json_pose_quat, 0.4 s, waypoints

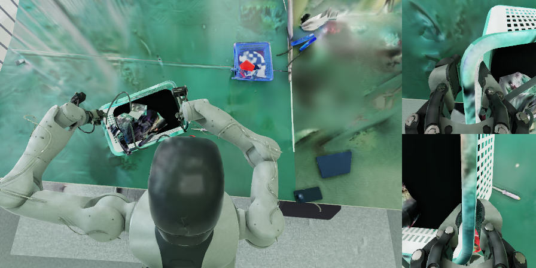R 477 65 246, 29 29 -91, 37 -91 -18, 18. L 438 456 248, 37 -18 -91, 44 -83 34, 24. Camera 41 -39 1330, 30 1 -95, 6 -100 1
{"right": {"position": [0.477, 0.065, 0.246], "rotation": [0.123, -0.963, -0.170, -0.171], "gripper": 0.018}, "left": {"position": [0.438, 0.456, 0.248], "rotation": [0.138, 0.943, 0.257, 0.159], "gripper": 0.024}}

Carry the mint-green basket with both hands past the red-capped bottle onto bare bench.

{"right": {"position": [0.416, 0.156, 0.162], "rotation": [0.122, -0.960, -0.176, -0.179], "gripper": 0.000}, "left": {"position": [0.374, 0.550, 0.161], "rotation": [0.134, 0.942, 0.261, 0.165], "gripper": 0.000}}
